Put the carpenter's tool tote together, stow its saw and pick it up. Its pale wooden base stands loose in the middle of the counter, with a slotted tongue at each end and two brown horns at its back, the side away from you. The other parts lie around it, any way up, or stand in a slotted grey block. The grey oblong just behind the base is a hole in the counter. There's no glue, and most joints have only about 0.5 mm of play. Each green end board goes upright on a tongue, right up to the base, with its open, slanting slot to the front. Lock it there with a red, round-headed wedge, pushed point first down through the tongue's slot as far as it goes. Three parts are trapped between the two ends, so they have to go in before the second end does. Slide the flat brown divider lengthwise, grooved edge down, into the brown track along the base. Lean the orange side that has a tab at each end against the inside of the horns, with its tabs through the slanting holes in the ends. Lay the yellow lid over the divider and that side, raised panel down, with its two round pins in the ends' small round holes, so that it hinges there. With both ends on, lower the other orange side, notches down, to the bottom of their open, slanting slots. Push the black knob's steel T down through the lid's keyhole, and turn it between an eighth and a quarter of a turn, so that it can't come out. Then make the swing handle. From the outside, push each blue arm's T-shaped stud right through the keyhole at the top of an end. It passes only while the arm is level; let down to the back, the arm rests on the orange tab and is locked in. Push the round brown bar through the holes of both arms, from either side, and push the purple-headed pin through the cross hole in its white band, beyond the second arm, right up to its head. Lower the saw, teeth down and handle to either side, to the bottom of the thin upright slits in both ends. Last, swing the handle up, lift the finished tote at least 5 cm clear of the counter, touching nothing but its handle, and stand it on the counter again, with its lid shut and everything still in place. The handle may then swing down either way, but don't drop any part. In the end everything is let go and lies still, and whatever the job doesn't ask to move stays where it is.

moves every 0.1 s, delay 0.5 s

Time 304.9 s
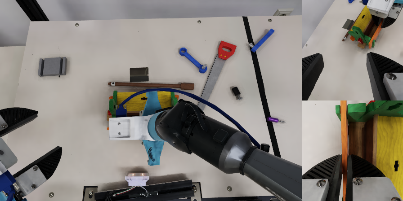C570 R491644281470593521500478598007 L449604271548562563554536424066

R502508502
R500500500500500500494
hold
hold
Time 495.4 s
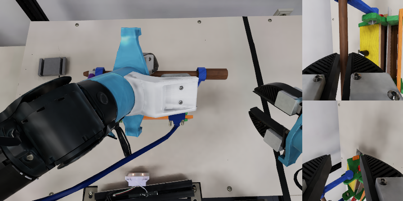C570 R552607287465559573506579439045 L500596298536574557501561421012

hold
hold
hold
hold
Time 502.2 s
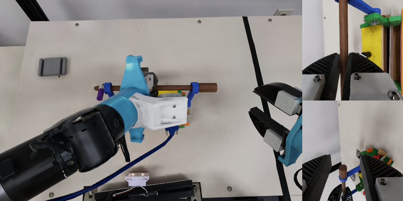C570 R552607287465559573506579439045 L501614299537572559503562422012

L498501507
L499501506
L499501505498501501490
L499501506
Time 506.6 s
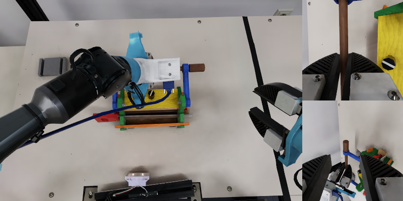C570 R552607287465559573506579439045 L500631318535581547506548412012

L499497500
L499498500
hold
hold
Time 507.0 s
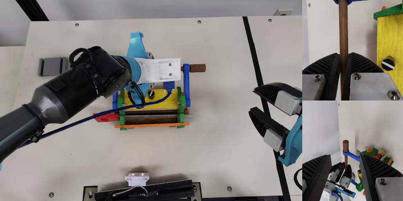C570 R552607287465559573506579439045 L500630318535581546505548412012

hold
hold
L500500500500500500522
L500500500500500500522
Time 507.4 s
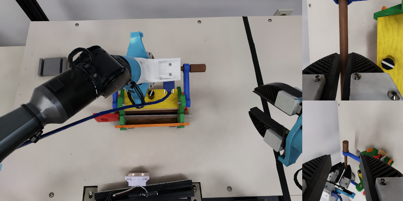C570 R552607287465559573506579439045 L500630318535581546505548412012

L500500500500500500517
hold
hold
hold
hold
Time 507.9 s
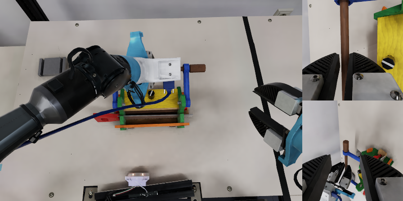C570 R552607287465559573506579439045 L500630318536581547505548412023

hold
hold
L496491494
L491481488
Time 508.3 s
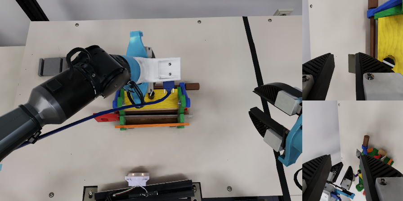C570 R552607287465559573506579439045 L500629318536581547505548413032

L483472484499500500519
L476469482499500501519
L467471484499500501510
L459474486
L454475488
L454474487497500502500
L455474487497501502500
L456473486
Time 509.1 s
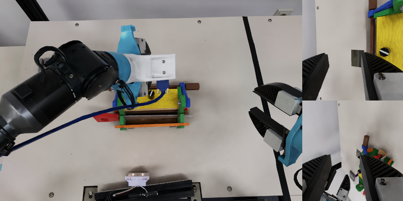C570 R552607287465559573506579439045 L495619314537580548505550413050

L472481490
L487490493
L497499496
L500502497
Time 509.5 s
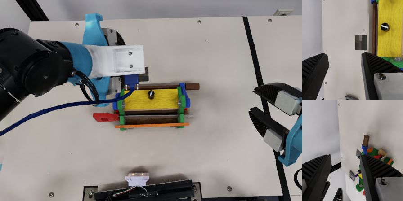C570 R552607287465559573506579439045 L481609311536580548505549413050

L500501498
hold
hold
hold
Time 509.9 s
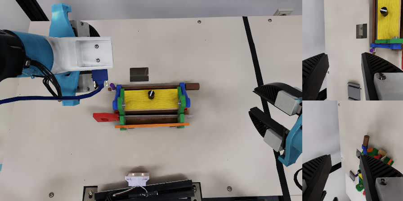C570 R552607287465559573506579439045 L472602310535581547505549413050

hold
hold
hold
hold
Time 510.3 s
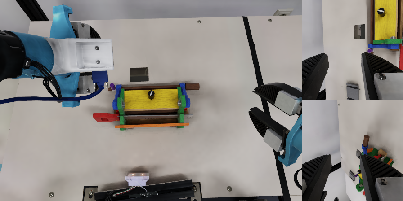C570 R552607287465559573506579439045 L472603309535581546504548412050

hold
hold
hold
hold
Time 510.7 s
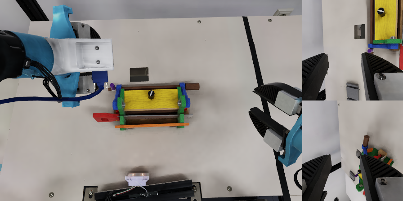C570 R552607287465559573506579439045 L472603309535581546504548412050

hold
hold
hold
hold
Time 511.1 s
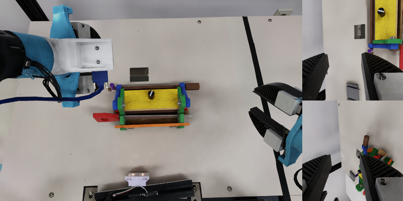C570 R552607287465559573506579439045 L472603309535581546504548412050

done
